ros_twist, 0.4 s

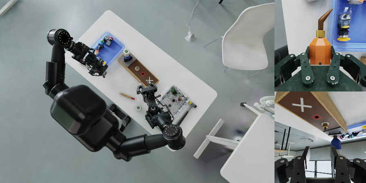R 378 -74 214, 50 62 -60, -78 63 0, 42. L 250 283 84, 2 11 -99, 100 4 3, 49. Camera 143 -203 1316, 14 11 -98, 65 -76 0

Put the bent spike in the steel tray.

right_twist: {linear: {x: -0.004, y: 0.093, z: -0.082}, angular: {x: 0.33, y: -0.25, z: 0.25}}
right_gripper: {position: 0.042}
left_twist: {linear: {x: 0.087, y: -0.072, z: 0.065}, angular: {x: -0.45, y: -0.16, z: 0.14}}
left_gripper: {position: 0.006}
